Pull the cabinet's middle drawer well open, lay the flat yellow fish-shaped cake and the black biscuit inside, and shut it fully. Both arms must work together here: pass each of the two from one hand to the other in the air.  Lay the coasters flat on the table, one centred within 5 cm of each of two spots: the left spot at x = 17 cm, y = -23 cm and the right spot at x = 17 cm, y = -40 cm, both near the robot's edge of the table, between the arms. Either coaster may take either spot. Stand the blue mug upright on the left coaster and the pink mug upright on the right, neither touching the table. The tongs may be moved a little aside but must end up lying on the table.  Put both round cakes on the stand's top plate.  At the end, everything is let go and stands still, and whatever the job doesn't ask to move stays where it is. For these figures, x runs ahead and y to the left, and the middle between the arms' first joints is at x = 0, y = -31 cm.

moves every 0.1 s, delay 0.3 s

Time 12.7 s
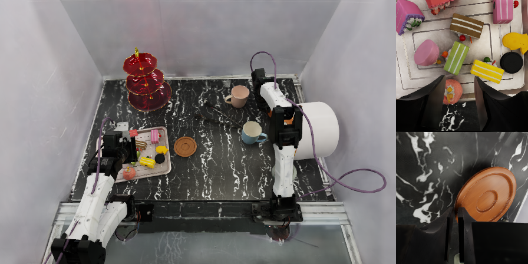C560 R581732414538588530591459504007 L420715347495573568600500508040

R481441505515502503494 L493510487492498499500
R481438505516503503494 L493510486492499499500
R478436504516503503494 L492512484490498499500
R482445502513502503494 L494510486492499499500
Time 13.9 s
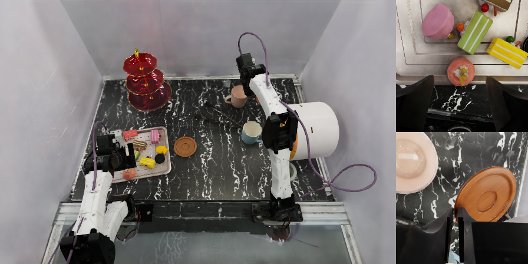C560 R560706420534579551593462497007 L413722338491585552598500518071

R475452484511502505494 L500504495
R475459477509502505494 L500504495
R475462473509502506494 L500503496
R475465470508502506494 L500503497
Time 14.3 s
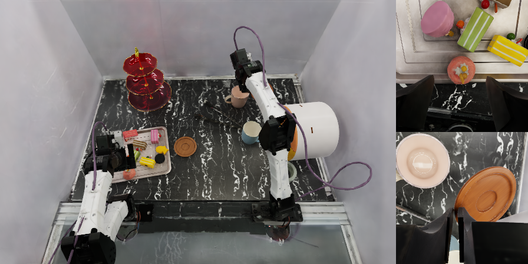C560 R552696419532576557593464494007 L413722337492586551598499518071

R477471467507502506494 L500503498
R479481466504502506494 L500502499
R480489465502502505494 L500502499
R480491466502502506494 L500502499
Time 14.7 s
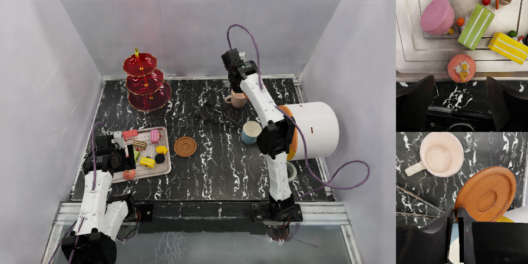C560 R543689412529574561595468493007 L413722336492586550599499517071

R480491465502502506494 L500502499
R480490465502502506494 L500502499
R480489465502503506494
R481490465502503506494
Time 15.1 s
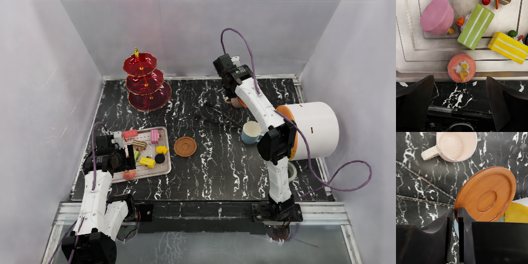C560 R535690403527576560595471495007 L413722336492586550599499517071

R482492464501503505494
R484495463501503505494
R485496463501503504494
R487499462500503504494
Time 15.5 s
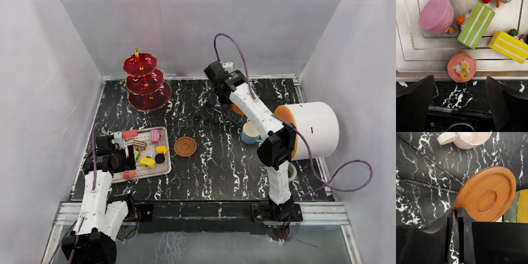C560 R527690395524577559596474495007 L413723336492587549599499517071

R488500463499503503494
R490503463499503502494
R492506463498503501494
R495509463497503500494
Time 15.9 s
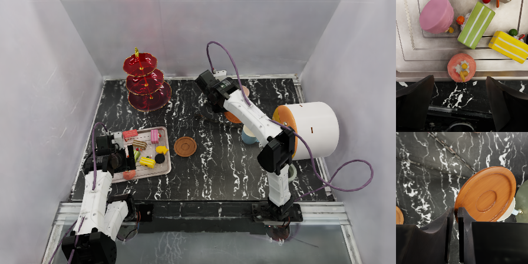C560 R519691385522578558597476496007 L413723336492587549599499517071

R496510463497503500494
R499512464497503499494
R501514464496503499494
R502515466496503498494
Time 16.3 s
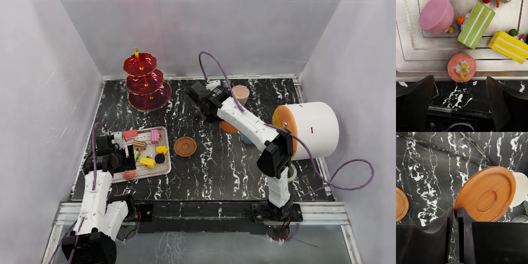C560 R514696376522581555597475498007 L413723336492587549599499517071

R503516467496504498494
R503517466496503498494
R504519465495503497494
R504519465494503497494
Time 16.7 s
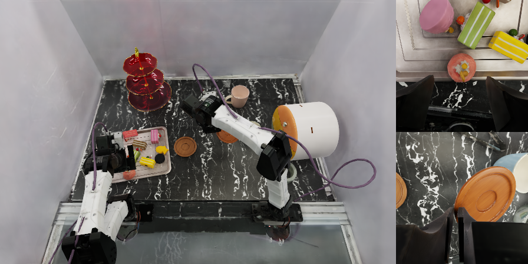C560 R512703367525583550596472499007 L413723336492587549599499517071

R503519466494503497494
R503521465494503497494
R503525463492503496494
R503528462491503496494
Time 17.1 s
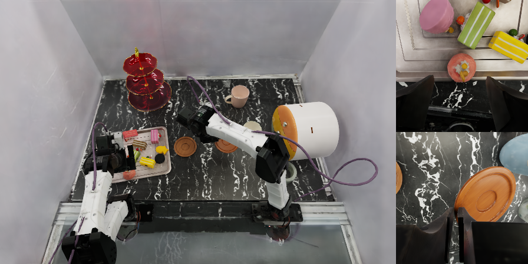C560 R510709359528584547595468499007 L413723336492587549599499517071

R503529462490503496494
R503533462489503495494
R503535461488503494494
R503537461488503493494
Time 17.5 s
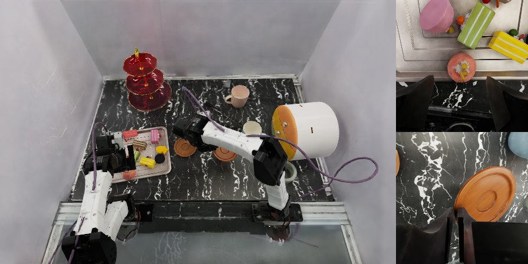C560 R508714352530584545594466500007 L413723336492587549599499517071

R504536461488503494494
R506527469490503495494
R507527475491504496494
R507526481493504497494
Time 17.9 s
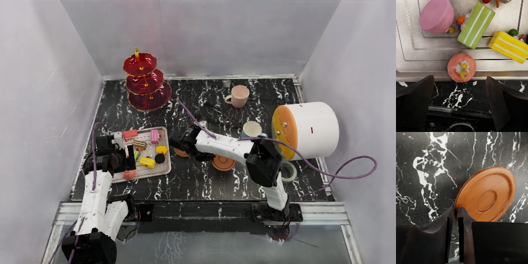C560 R506723343534586539592462503007 L413723336492587549599499517071

R508527482493503497494
R508527483493503497494
R507523485494502498494
R507521487495502498494
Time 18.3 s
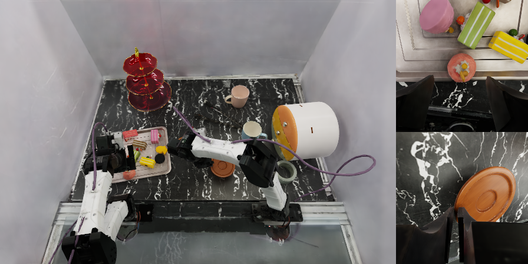C560 R506729340536586536592460503007 L413723336492587549599499517071

R509519487495502498494
R509519487495502498494
R509518488495502498494
R509518488495502498494
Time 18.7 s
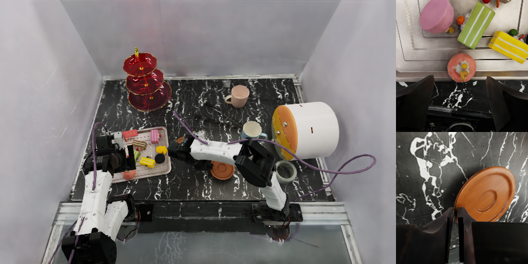C560 R505732339536586535592460503007 L413723336492587549599499517071

R509516488495502497494
R510514487495502497495
R510511487495502497495
R511509487495502497495
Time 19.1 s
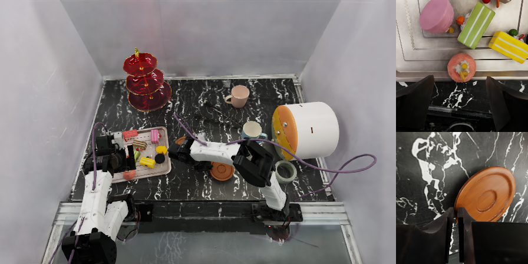C560 R505736339536586535592461503007 L413723336492587549599499517071

R511508487494502497495
R512508487494502497494
R510507488495502497495
R507504492497501498495
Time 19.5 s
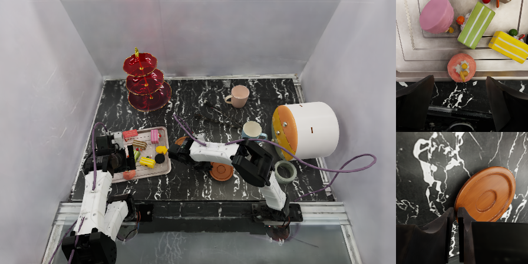C560 R505737339536586535592461503007 L413723336492587549599499517071

R503501495
R502500496
R501500498
hold
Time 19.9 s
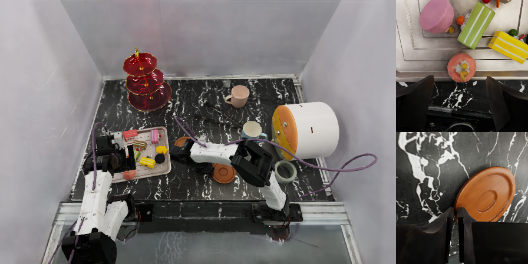C560 R507738337538587532591459503007 L413723336492587549599499517071

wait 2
R500500500499500501525 L500504500
R499499500499500501525 L500509499499501500500
R499499501500500501522 L500519499
R497499503 L500526499499501501500
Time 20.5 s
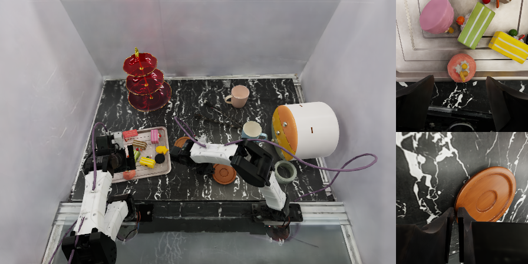C560 R508739336539587531591458504008 L413723336492587550599499517071

R496494503 L500529500
R496490502 L499528502
R494478506500498504500 L500521505
R492467510499496506500 L500515507
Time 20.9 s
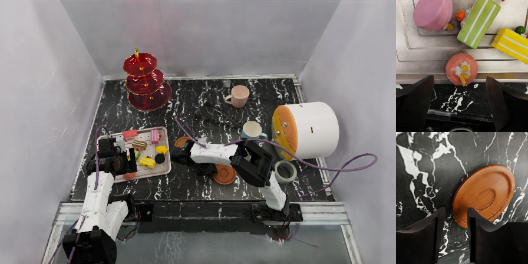C560 R509738335540587530590457504030 L413731334492588547598499517071

R487465520498492511500 L500511508
R483465530497488516500 L500511506
R482470536497485519500 L500508504
R477475539497483521500 L500505503
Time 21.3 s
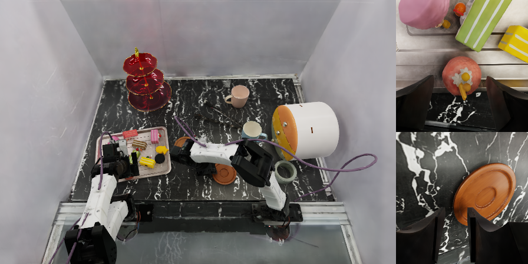C560 R507736336537589528592460506030 L413737334492587548598499517071

R473477539497481523500 L500501503
R470477540498479524500 L500501502
R469476541498479525500
R468473542499479526500
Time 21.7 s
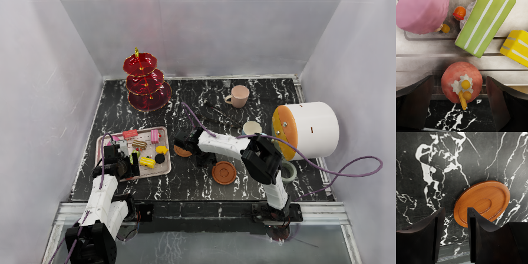C560 R505732344521595524595475516030 L413739335492587549598499517071

R466472542500479526500
R467473542500479526500
R468476541500479525500
R469480540499479524500
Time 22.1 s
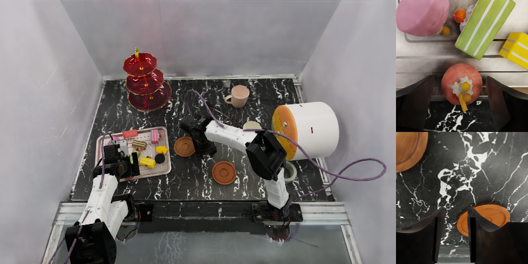C560 R501730354499598518595496530030 L413739335492587549598499517071

R471486538498480522500
R474490533498481519500
R477490528499483517500
R482490520501487513500
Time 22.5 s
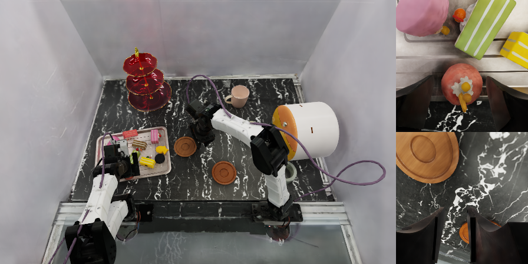C560 R495725363478597514590515541030 L413739335492587549599499517071

R485489516502488512500
R487490515502490510500
R487490518502491510500
R488491519502492509500
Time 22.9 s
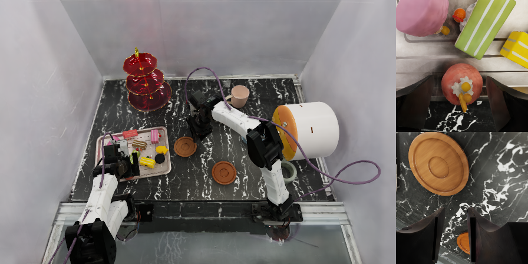C560 R491725370463593506581529550030 L413739335492587549599500517071

R490492517502492509500
R491492516501492508500
R491492515502492508500
R492492514502494507500
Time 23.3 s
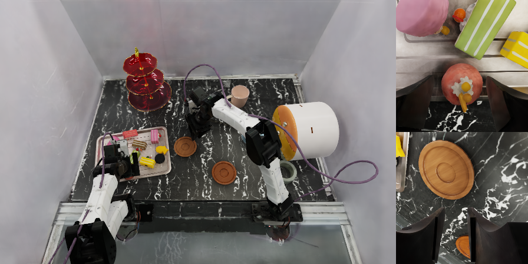C560 R488724373457590503577535554030 L413739335492587549599500517071

R495494510502495505500
R496494508503496504500
R495494509504496504500
R496494509504497504500
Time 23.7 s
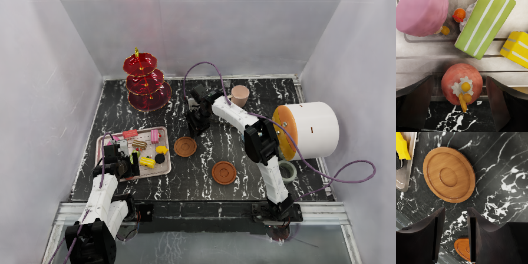C560 R487723374453588500574539555030 L413739335492587549599500516071

R496494509504497504500
R496494509504497503500
R496495509503498503500
R496497506502499502500
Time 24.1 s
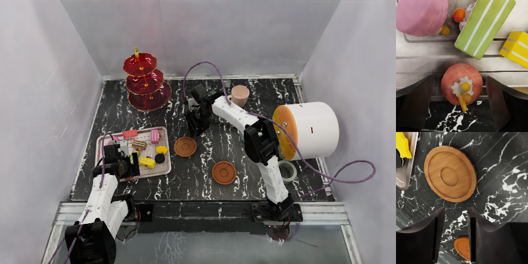C560 R487723374452588499572540557030 L413739335492587549599500516072

R498501502
R500502500
hold
hold
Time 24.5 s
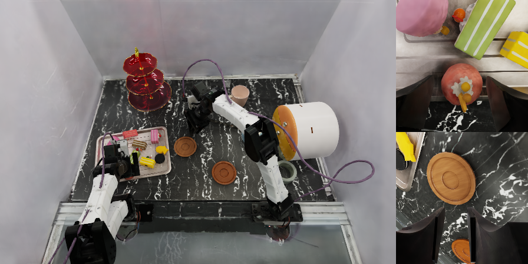C560 R486721377450587500570540559030 L413739335492587549599500516072

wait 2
R501502499
R501502499
R501502499
hold
R500506499 L500500500500500500460
R500510499 L500500500500500500460
R499521499 L500500500500500500460
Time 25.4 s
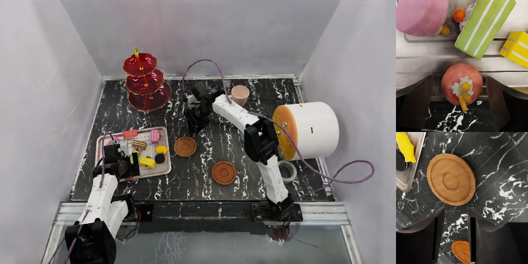C560 R486721377450587501570540559030 L413739335492587549599500516072

R498531499498501498500 L501500500500500500460
R498536499 L501500500500500500460
R498534500 L500500500499500500460
R498524499
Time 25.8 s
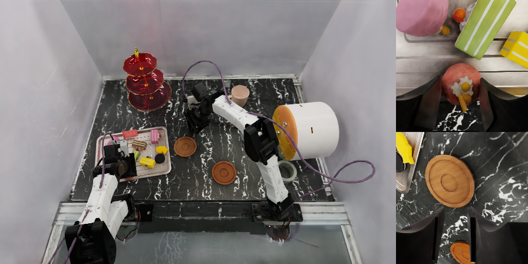C560 R486725377450587501570540559030 L413739335492587549599500516046

R497517500
R497513501
R498511500
R499512498
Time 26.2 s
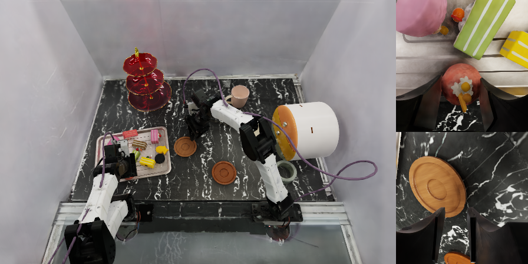C560 R486733377451587499571540558030 L413740335492587548599500516046

R499513497
R500513497
R500514496
R500514497
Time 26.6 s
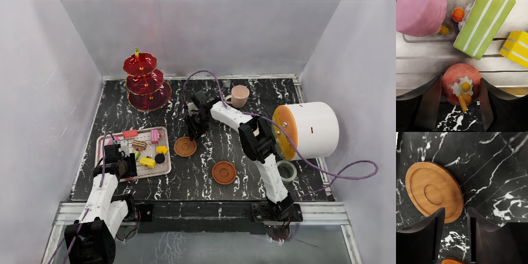C560 R485736378450587501570540559030 L413740335492587548599500516046

R500514497
R500511497
R500508496
R501508496 L500498500
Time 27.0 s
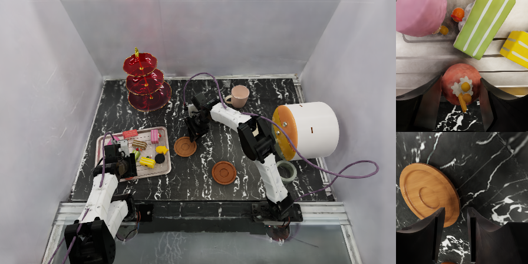C560 R486739378450587500570540559030 L413740335492587548599500516046

R501508495 L501498500
R502508495498501498500
R502508495498501498500
R502508495498501498500
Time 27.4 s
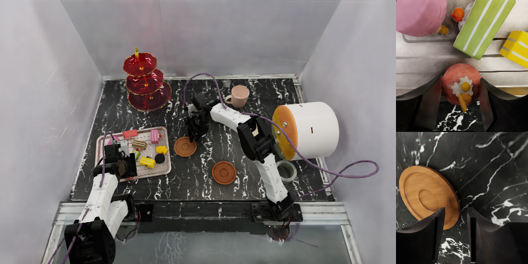C560 R485739378449586501570540559030 L413740335492587548599500516046

R503508495498501498500
R504508496498501497500
R504508496499500497500
R504508496499500497500
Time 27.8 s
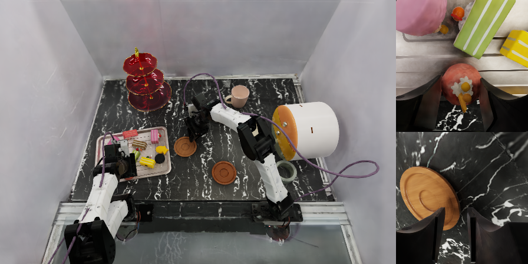C560 R485739378449586501570541558030 L413739335492588547599500516046

R504508496499500497500
R504508496499500497500
R504509496499500497470 L500494501
R504510496499500497470 L500489501
R503510497499500497481 L500477501
R503509499500500496494 L500467501
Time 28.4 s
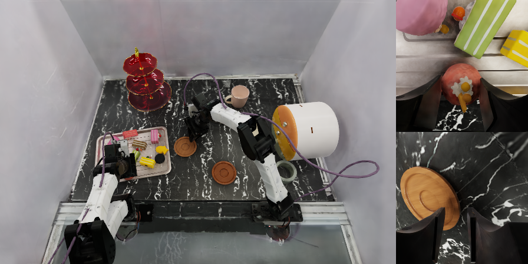C560 R485739378449586501570542558020 L413739335492588547599500516046

R503509500500500496494 L501461505501501499490
R503508500500500496494 L502460509
R503508500500500496494 L503470507499502499490
R503505499500500496494 L505476513498503499490
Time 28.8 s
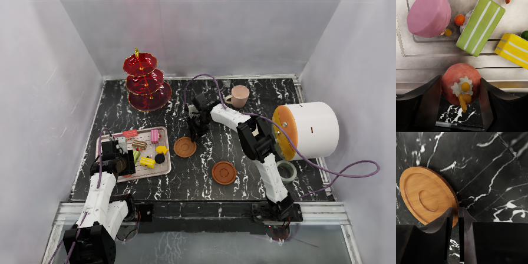C560 R485740377448585500570543557007 L413729337492586551599500516046

R504502499500500496494 L507479518499505498490
R504500499500500496494 L507475526500505498490
R504499499500500496494 L505479524501504498490
R504487499500500496494 L507472532503506498490
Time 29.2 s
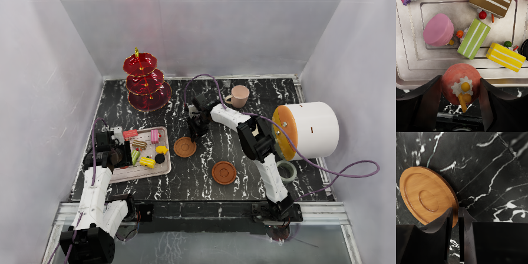C560 R485740377448585500570543557007 L413718342492585552599500514046

R504475498500500496494 L509465539504508498490
R503471494500500497494 L510461543505509498490
R501469491 L510463542505509498490
R499468487 L510470535504509498490
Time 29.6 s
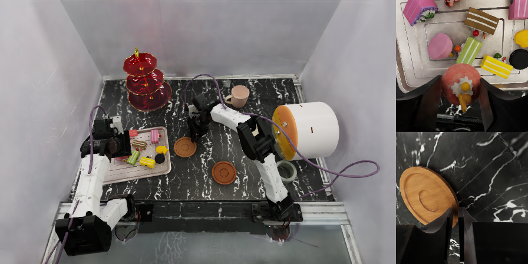C560 R485739377449586499571543557007 L414709351493583555599500512046

R499467488503499501494 L509482524501508499490
R499468484504500501494 L509482524501509499490
R500469481504500502495 L509480525502509499490
R500470480504501502495 L509474531503509499490
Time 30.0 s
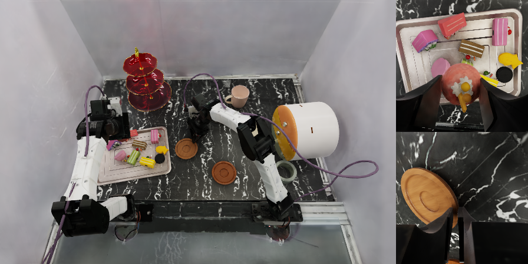C560 R486738374452588497572541556007 L415696364497579561600498508046

R497469487505501503495 L509479527503509499490
R495469489506501504495 L509480527502509499490
R494469489507501505495 L509480527501509499490
R495470485507501505495 L510475532502510499490
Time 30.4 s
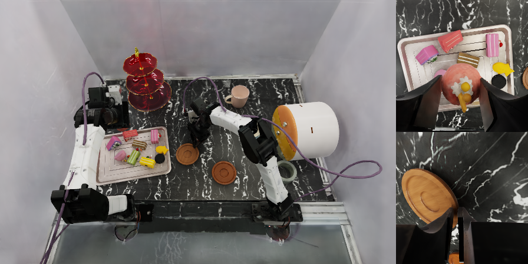C560 R487738368454589494572541556006 L416689371499577563600498505046

R494470489507501505495 L509481526502509499490
R493470486506501506495 L510482525502509499490
R493470482506501506495 L510482525501509499490
R494471475506502506495 L510480531502510499490
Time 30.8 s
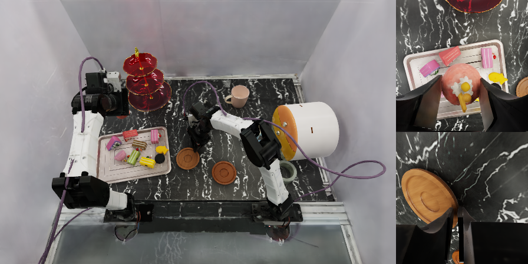C560 R488738362456589494573540556006 L417680381502575566600497501046

R492470471506501506495 L509481533503510499490
R491470471506502507495 L508487532503511499490
R491471474507502507495 L508489533503511499490
R492481483506503507495 L507492536504512499490
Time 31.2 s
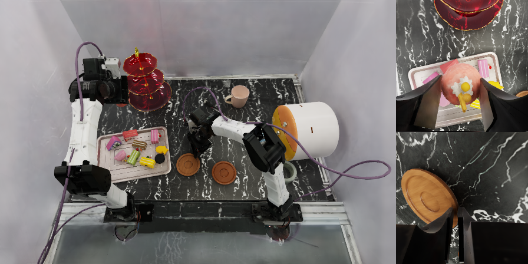C560 R488738354456590494573539557006 L418672389505572569600497496046

R491490493506503507495 L506495538505512499490
R491496502506503507495 L504501539505512499490
R491499506506502506495 L503504540506513499490
R493500508506502505495 L501506543507513499490
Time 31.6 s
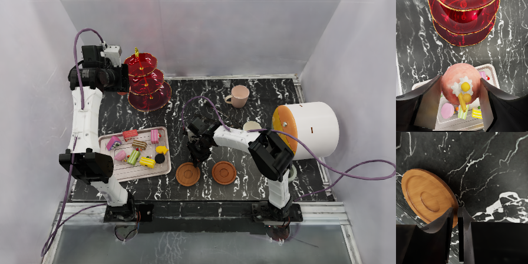C560 R488738342456589495572539558006 L420666401510568572599497489046

R494501508505501504495 L499505545509513499490
R496501507505501503495 L499503548512512499490
R498501506505501501495 L500502549513513499490
R500501506504501500495 L501500548513512499490
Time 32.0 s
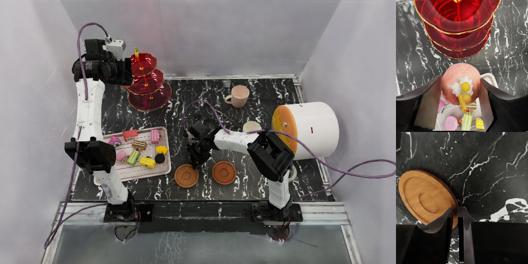C560 R486740342452588496571542557006 L421668409516567572598496481046

R501501505504501499495 L501498545513512499490
R501501505504501499495 L500499539512510499490
R501501505504501499495 L500498527510508500490
R501501505504501499495 L499497523509508500490
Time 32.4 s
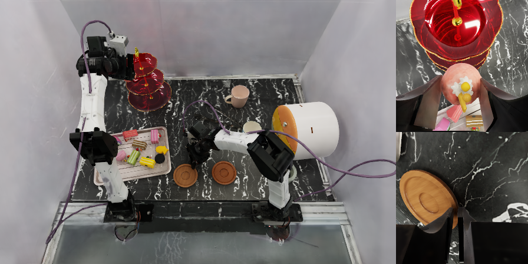C560 R485740343450587496570543557006 L421671422524562575596496473046

R501501505504500499495 L499495522509507500490
R502501505504500499495 L499497523509507500490
R502501505504500499495 L498500522508506500490
R502501505504500499495 L498502521507506500490
